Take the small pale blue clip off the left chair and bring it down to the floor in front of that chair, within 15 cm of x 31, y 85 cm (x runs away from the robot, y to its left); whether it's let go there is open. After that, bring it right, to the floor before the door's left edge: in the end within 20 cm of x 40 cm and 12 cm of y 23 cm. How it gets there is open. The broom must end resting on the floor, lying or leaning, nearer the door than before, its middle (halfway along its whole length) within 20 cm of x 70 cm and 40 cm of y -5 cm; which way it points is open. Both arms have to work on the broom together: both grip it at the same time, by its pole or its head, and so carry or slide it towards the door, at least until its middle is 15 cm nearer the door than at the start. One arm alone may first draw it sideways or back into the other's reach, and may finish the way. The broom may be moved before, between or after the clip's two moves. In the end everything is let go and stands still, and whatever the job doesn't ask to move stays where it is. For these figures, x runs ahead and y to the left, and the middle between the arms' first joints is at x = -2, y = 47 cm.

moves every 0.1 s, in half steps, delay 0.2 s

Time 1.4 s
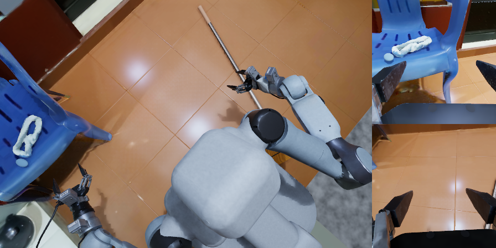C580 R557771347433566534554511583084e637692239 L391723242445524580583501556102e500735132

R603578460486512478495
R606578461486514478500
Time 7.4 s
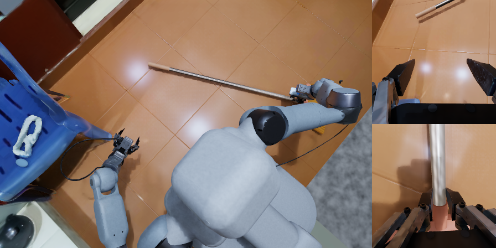C580 R662850347494599510520491598021e639700295 L438790286519568571581530450078e446732147

R438504575503458501490 L548590547480534509494
R437510568501462502490 L547592545480534509500
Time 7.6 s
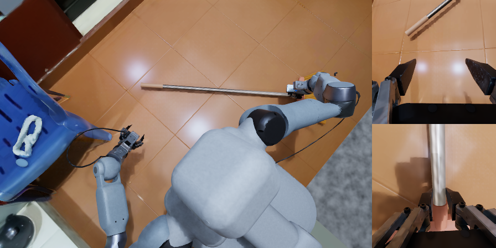C580 R657850354492599509502491600021e637702301 L443799291526573563573528438075e442737157

R442510561501468502490 L548594542481534508494
R446506556503472501490 L544596540481534510500
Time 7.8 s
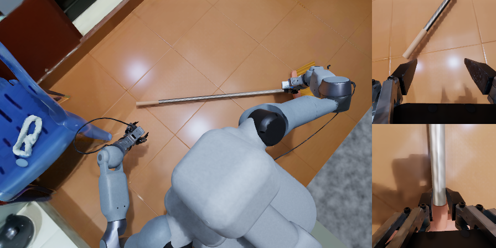C580 R650851360491599508487491599021e635703306 L448808296531578554563526427072e440740168

R461504542502480499490 L541592534481532510495
R471502530500488500490 L540586533481530508500
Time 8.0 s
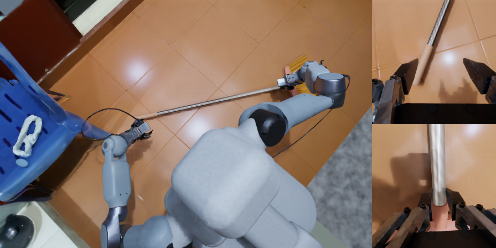C580 R645852366490599507475491596021e632706309 L453817300534583545552523418069e439743179

R486500517500496500533 L527572524485524506500
R498498508501500502533 L518556517487518505500
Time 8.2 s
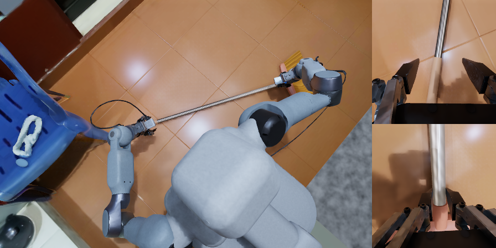C580 R641853369489599506469491595021e631707311 L458826304536586535541519411066e439744191

R502498504500500500527 L503530505493508504500
R502500504502500499510 L500510500
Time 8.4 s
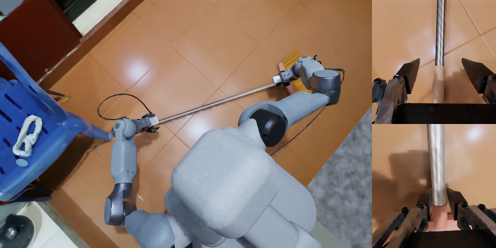C580 R640853370489599506468491594034e630707312 L462833307537589528533515407065e440745199

L496502497
hold
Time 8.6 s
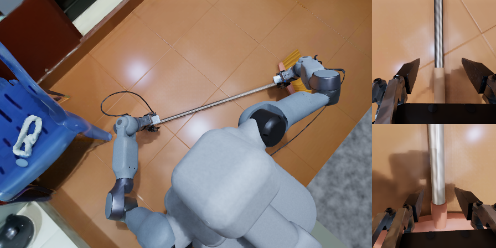C580 R640853371489599506468490594052e630707312 L462835307537589525531514406065e441745203

hold
hold
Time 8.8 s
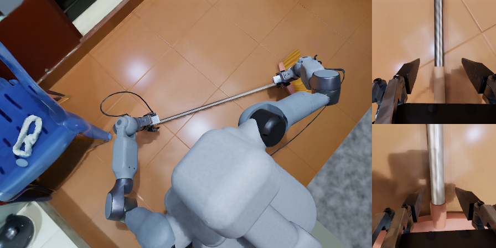C580 R640853371489599507468490594053e630707312 L462835307537590525531514406065e441745203

R485478492 L501512502
R469454485 L505520504
R428448468504498498500 L509528504499500498495
R396452454506498499500 L512534505499502498495
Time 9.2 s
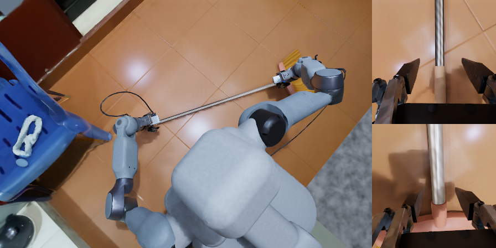C580 R639850370490599507469490595053e632702312 L462836308536590526531514406065e441745203

R365474437503496501500 L512538505498500501492
R362490438504498500500 L513540507498500501494
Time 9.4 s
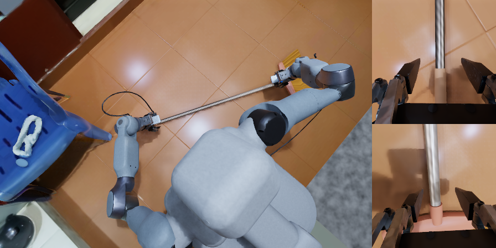C580 R632845368492599511470487594053e634693313 L463839308537589526531514406063e442746205

R353496443507500501500 L515536506499500498492
R355496447507500501500 L511532503499500498495
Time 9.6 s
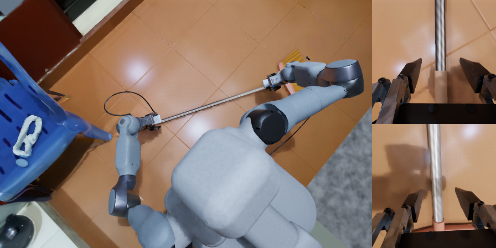C580 R620843362493599512469486594053e636687314 L464843309536590525531514406058e444746207

R352498446507498501500 L508526502498500501494e499496514
R353498448507498501500 L511522503e497494515
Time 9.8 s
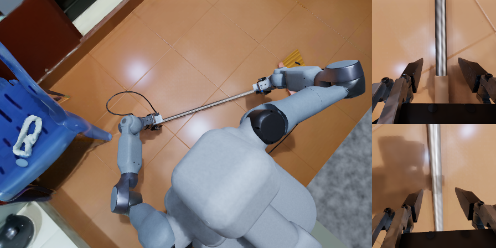C580 R607842357495599516470484594053e636687313 L465846310537589525531514406054e445747208

R352498446508500502495 L505518504
R353496448508500502495e487576480 L505514504
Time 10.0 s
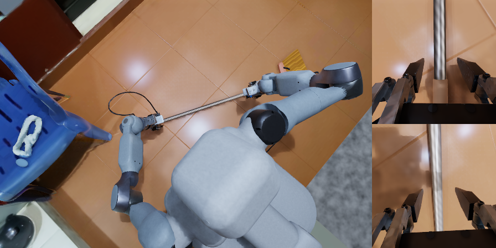C580 R594842352497598519469481593053e636690312 L466849310537590525531513406051e445747210

R372518460504500503491 L504512503
R392540477502500504493 L505510504
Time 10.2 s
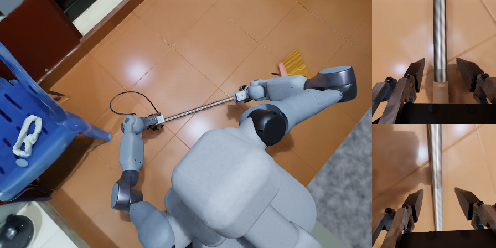C580 R581842347498597522469478593051e635696311 L466850311536590525531513406050e445747211

R442548497501500502493 L504508503
R476546506 L505506502
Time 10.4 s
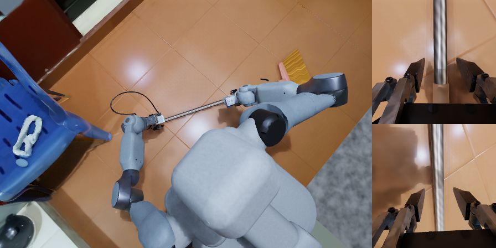C580 R568845344497597523469477592046e632705309 L467851311536590525531513406050e446747212

R499534512 L504504503500500500495
R499522507 L505504502502500499495e490492507
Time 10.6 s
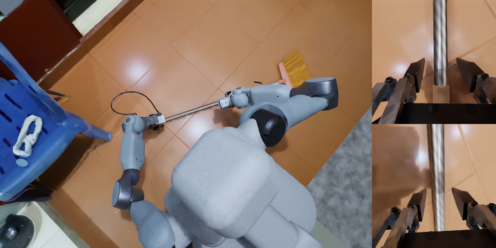C580 R563849343496597523469477592042e630712308 L467852311536590525531513406050e446747212

R500510504500500500460 L504504503502500499460e488492507
R499504503500500500460e501510486 L496504497498502501460
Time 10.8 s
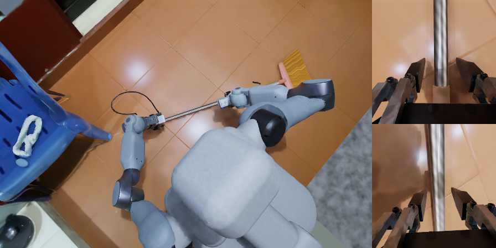C580 R563852344496597523469477592041e628714308 L468852311537590525531513406047e446747213

R500502500500500500472e501508486 L496500500498500501467
R499502503501500502479 L499500498500500500480
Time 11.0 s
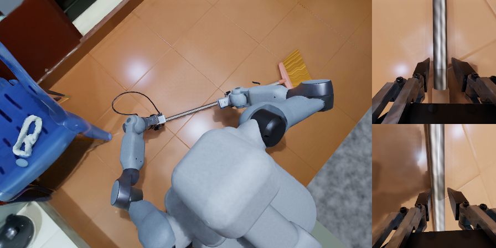C580 R563853344497597523469477592025e628715308 L468853311537589525531514406028e445746213

R501502502500500500479 L502500499500502500480
R500502500500500500479 L502500499500500500480
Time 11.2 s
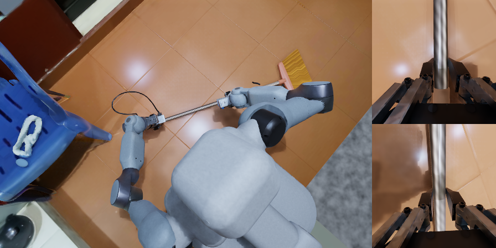C580 R563853344497597523469477592021e628716307 L467853312537590525531514406021e445746213

hold
hold
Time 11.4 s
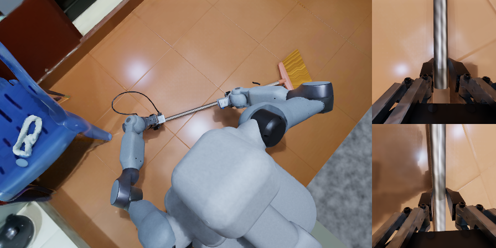C580 R563853344496597523469477592021e628716307 L467853312537590525531514406021e445746213

R490482507 L495480498
R481460515500496500490 L487460498500496500490
R451450540501488502490 L468452499500488500490
R425450563504482503490 L452456499501482502490
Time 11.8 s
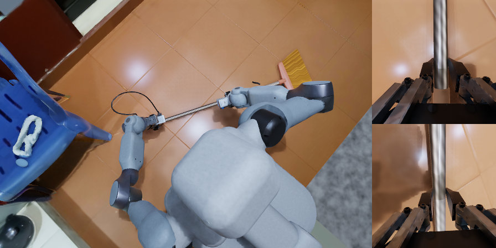C580 R563852344497597522469478592021e628715308 L467851311537590525532513406022e444745212

R406468574504478503490 L440474498501478502490
R402484576504478503490 L441490496500478500490
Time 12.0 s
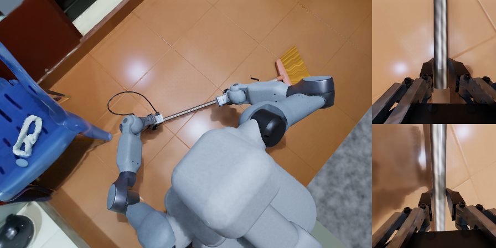C580 R558847348496598521464479591021e627713312 L464846311536590526536513408022e442745209

R402492576503478501490e446546531 L445500496500478500490
R405494577503478501490e442550527 L447502499501476502490
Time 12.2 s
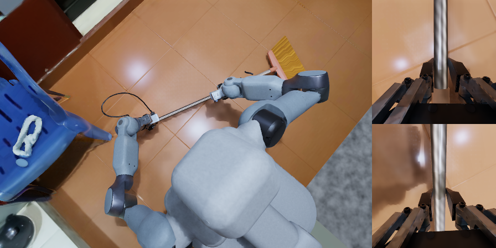C580 R549845354494597522457478588021e623715317 L458843310534590529543513410022e440744206

R402494576502480504490 L450504500501476502490
R402494576502480504490 L454502500500478500490
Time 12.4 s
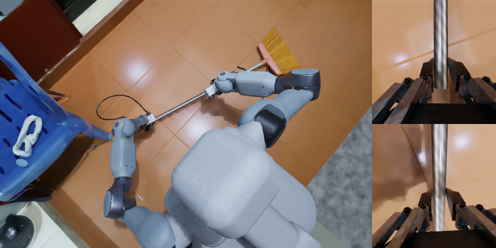C580 R540845361493597521450478583021e617719320 L453843310531590532549513414022e439744204

R401494577501480502490 L455502502500478500490
R401492577503480501490 L456504503500476500490
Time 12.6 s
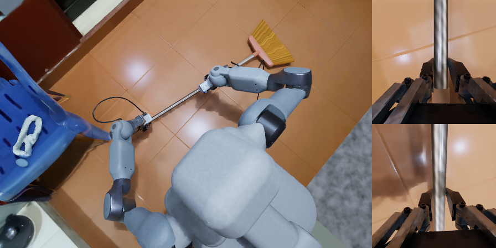C580 R531845367491597520443478579021e611723323 L448843310528590534556514418022e439744202

R401492577504480503490 L462504505500476500490
R401492574502480504490 L464504506500476500490
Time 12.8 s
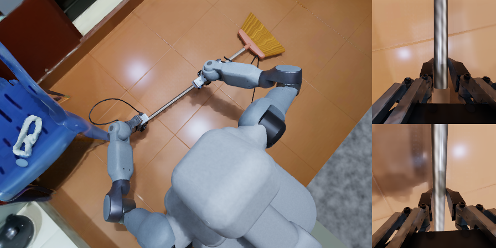C580 R522845374489598520437478575021e603727327 L444843310525590536562514423022e439744201

R401492574501480502490 L466504509500476500490
R401490574501480502490 L468502513500478500490
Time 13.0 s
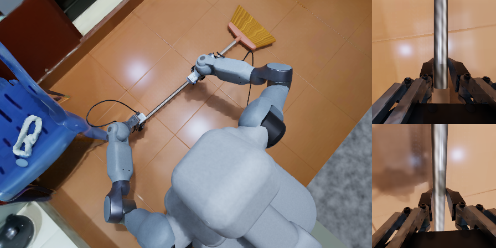C580 R513845381488597519431478569021e595730330 L440843311522590538568514428022e440745200

R401492574501480502490 L470504516500478500490
R403496573501480502490 L473508517500478500490
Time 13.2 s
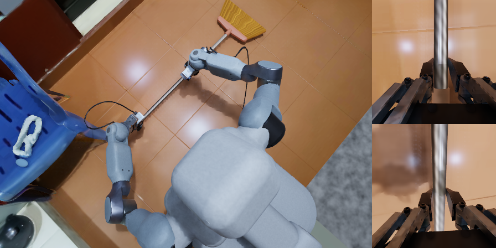C580 R503845387486597518426478564021e585732333 L436843312519590540574514434022e441745200

R414510565501484502490 L479524516500480500490
R428524555501486502490 L484536516502482499490
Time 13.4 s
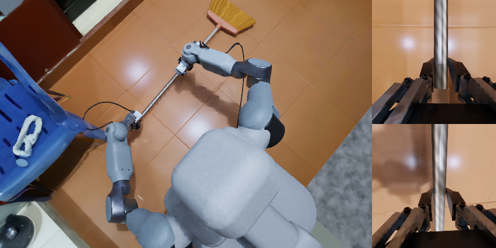C580 R494846394485597517421478557021e575734336 L433843313516590541579514440022e442746201

R454528536501492502490 L493540508499488498490e510502522
R472524524501496502490 L497536504499494498490e503498521
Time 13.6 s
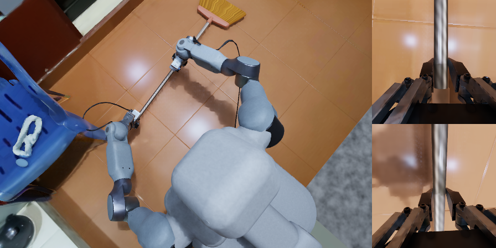C580 R486848400483597516418477552021e563734337 L431846315512590543582515445022e443746203

R483518514 L497526504
R488512511 L499518503
